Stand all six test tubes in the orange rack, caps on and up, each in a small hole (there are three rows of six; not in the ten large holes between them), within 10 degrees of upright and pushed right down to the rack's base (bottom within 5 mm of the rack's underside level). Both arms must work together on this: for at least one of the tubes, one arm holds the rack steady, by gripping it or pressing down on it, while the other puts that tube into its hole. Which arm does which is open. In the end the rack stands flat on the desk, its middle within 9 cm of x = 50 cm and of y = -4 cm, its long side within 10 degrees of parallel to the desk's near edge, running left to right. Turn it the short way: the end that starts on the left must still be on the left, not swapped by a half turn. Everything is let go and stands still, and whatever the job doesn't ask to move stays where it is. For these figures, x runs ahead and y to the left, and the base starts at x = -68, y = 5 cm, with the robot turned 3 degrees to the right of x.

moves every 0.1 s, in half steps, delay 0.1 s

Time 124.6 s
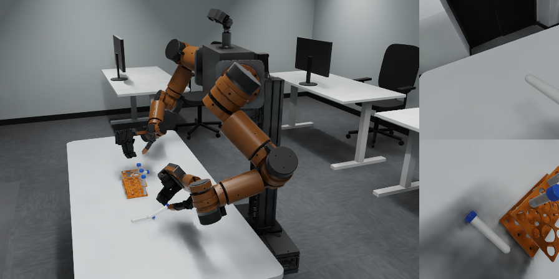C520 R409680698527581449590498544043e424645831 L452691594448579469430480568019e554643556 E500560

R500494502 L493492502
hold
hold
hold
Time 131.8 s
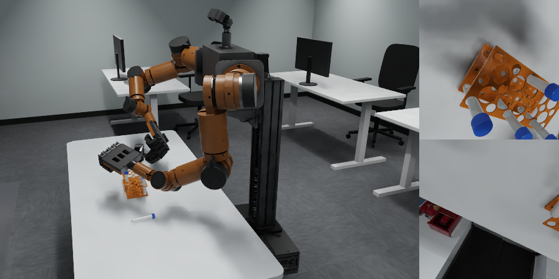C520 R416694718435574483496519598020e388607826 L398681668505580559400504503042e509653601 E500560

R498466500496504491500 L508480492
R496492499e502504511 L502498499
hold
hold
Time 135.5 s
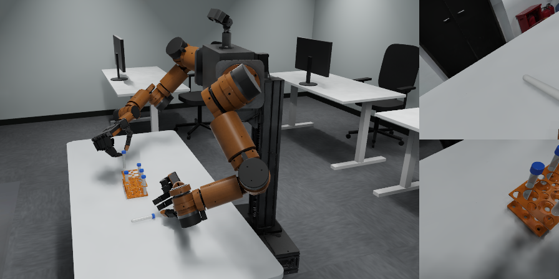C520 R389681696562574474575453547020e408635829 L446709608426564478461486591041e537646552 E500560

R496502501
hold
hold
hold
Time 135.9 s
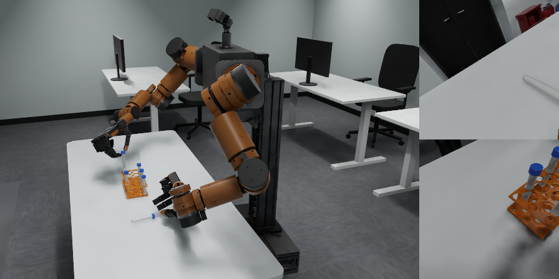C520 R388681696562574473575453546020e407634829 L446709608426564478461486591041e537647552 E500560

R497510503500496502500 L492500500
R496520507499494504500 L483502502500498502500
R494524507503496505500 L481504503
R498516501 L481504503
R500514500 L479504503
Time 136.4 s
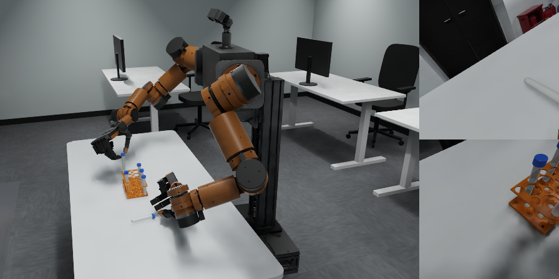C520 R388685697562574475575454548020e404631828 L442709609426563477460486591041e534647553 E500560

R500518500 L481504503500498500500
R500524500 L483508502
R500528500 L484514498
R500524500 L486514499
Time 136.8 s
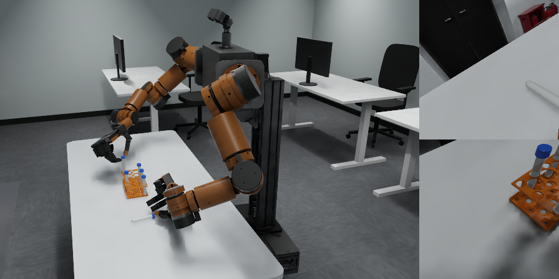C520 R387690697562574475575454548020e404631826 L439711609426563476459486590041e531649554 E500560

R500524500 L492512500
R500526500 L496514499
R500524500 L498514500
R500520500 L498510500500500500495
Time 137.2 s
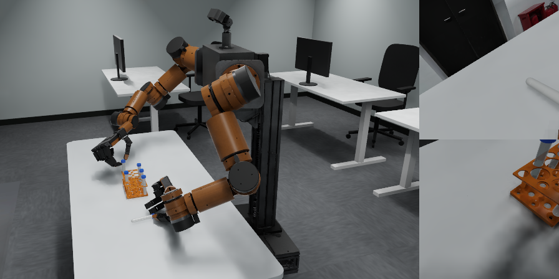C520 R387695697562574475575454548020e404631824 L437714609426563477459486590041e529649555 E500560

R502520500 L500506500500500500495
R502512500500500500516 L500502500500500500491
R500502500500500500516 L500500500500500500492
R500500500500500500505
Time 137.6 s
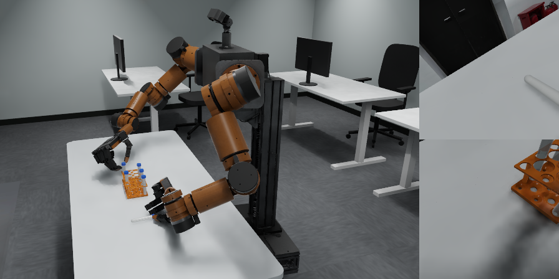C520 R387697697562574475575454548036e405631822 L437715609426563477459486590027e529649555 E500560

hold
hold
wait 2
R502490500 L500492500500500500491
R504482501 L500484500500500500491
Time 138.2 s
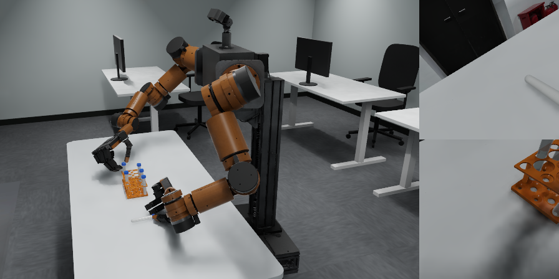C520 R388697697562575475575454548036e405631824 L437714609426563477459486590022e529649555 E500560

R502460500 L500468500
R500442500 L500454500
R500426518498500500507 L494442507507496496500
R501420537498500500507 L488436514513492489500
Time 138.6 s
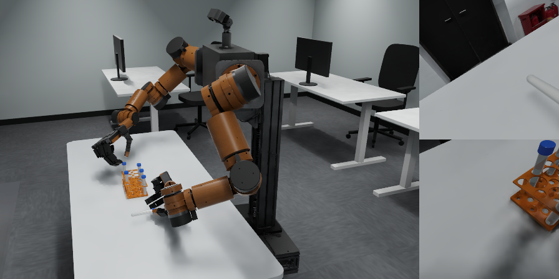C520 R388685699561575476575454548040e405632831 L437705610428566477457485589019e529648553 E500560

R501416554 L481432520516492487500
R502414565 L478430523517492488500
R501414568e584564550 L477430525517490488500
R502412568e573550537 L475430525517490488500
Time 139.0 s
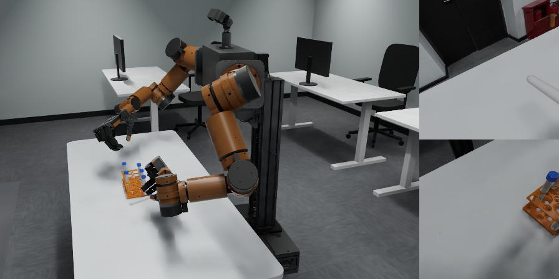C520 R389668712561576477575455549042e412637843 L434690614438576481449479583019e525649552 E500560

R503446536497504495500 L484460515510494494500
R494488509 L495490503
hold
hold
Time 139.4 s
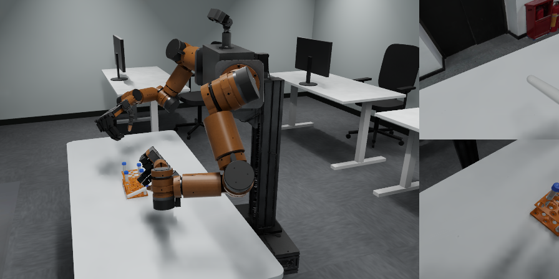C520 R389662717562574475575454547042e420642846 L431685617440578483447477581019e522650553 E500560

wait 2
L493498504505496497500e499502506
L477492519517484490500e497510522
L456486539534468479500e497518545
L440482553548456471500e495522565
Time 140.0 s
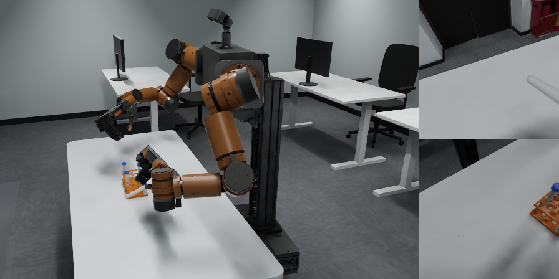C520 R389662717562574475575454547042e420642846 L426684621449585487434471570019e522651559 E500560

L431480563558452463500e493522581
L429482571565452454500e486520591
L432486578568454449500e484516597
L439490582569458447500e483508595
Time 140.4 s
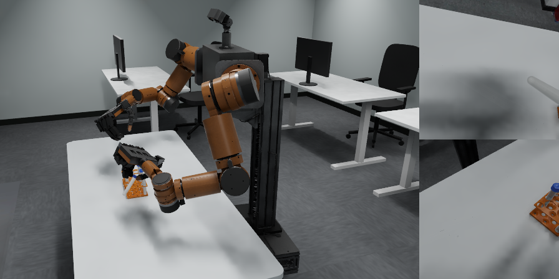C520 R389662717562574475575454548042e420642846 L411681635481596519406477525020e520655576 E500560

L450494585564466448500e484502589
L464496580554476456500e483498576
L476496564541484467500e488496557
L487498538524492479500e492496533
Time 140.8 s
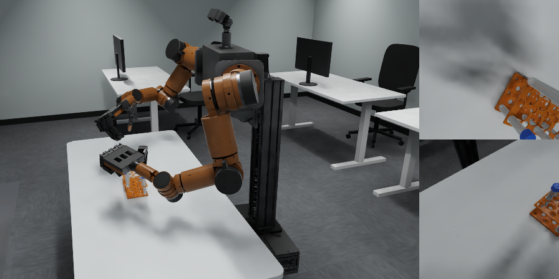C520 R389662717562574475575454548042e420642846 L402680651505583555400506501020e517656591 E500560

L494498515508498492500e497498514
hold
hold
hold
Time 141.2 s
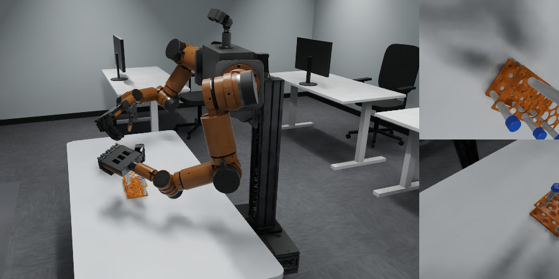C520 R389662717562574475575454547042e420642846 L402680653508581558400509501020e516655594 E500560

hold
L500512498498502501500
L501524494495502503500
L501516496
L500510500
L500512500
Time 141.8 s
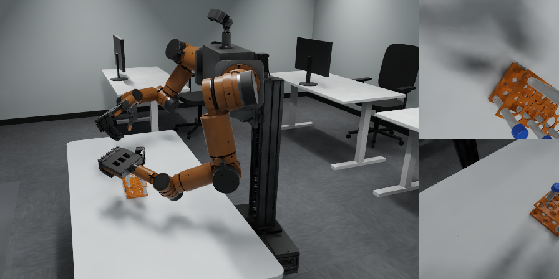C520 R389662717562574475575454548042e420642846 L402683652507582556400508502020e515655594 E500560

L500514500e493500488
L500516500e493500488
L502522500
L500526500
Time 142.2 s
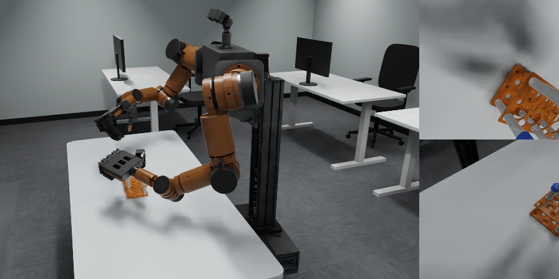C520 R389662717562574475575454548042e420642846 L402687652507582556400508502020e514655593 E500560

L498522501
L500522502
L500526500
L500522500
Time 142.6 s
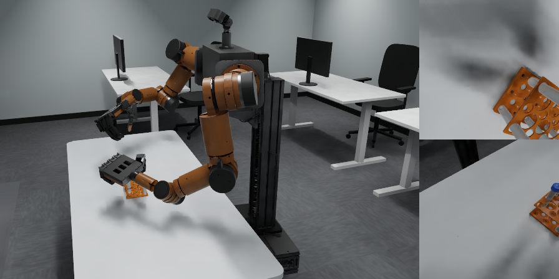C520 R389662717562574475575454548042e420642846 L402693652507582556400508502020e512655595 E500560

L500518500
L500518500e487498495
L498510500500500500517
L500502500500502500517
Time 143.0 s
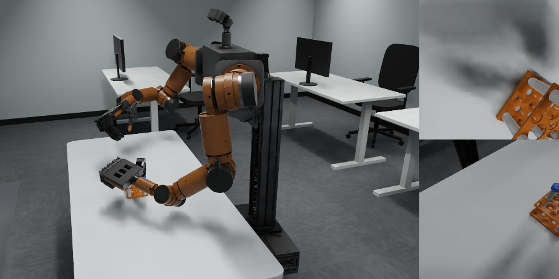C520 R389662717562574475575454548042e420642846 L402696652507582556400508501031e510655595 E500560

hold
hold
hold
hold
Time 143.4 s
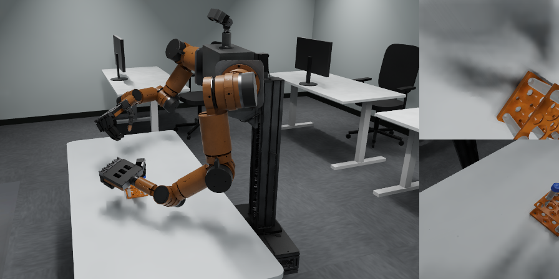C520 R389662717562574475575454548042e420642846 L402696652508582556400508502036e511655594 E500560

hold
L502492500
L504482501
L504462501
L502444500
L512432484500500500506
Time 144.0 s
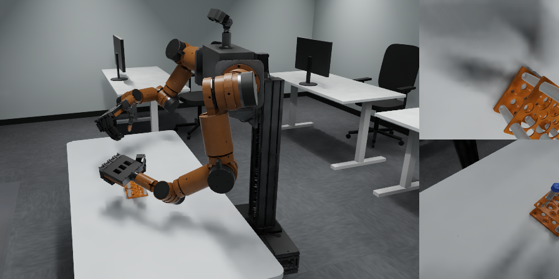C520 R389662717562574475575454548042e420642846 L402688653508582557400508502036e515655591 E500560

L524424471500500500506
L537422458
L543420449
L546420447
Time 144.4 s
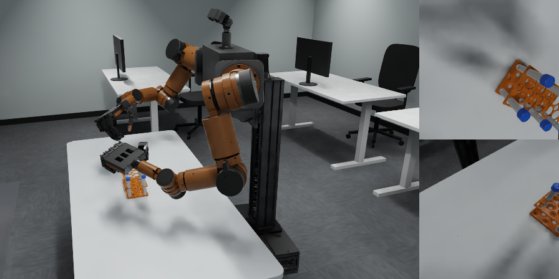C520 R389662717562574475575454547042e420642846 L409670644508581557400508502042e523655580 E500560

L546420447
L526458469
L506494491
hold
